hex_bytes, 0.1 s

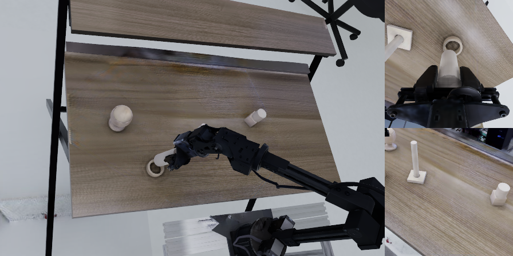R 258 667 255, -17 98 13, -58 0 -82, 29. Camera 779, 37 83 41, 91 -41 0

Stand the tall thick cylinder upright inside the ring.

81D8158367FB80C7F8FFF
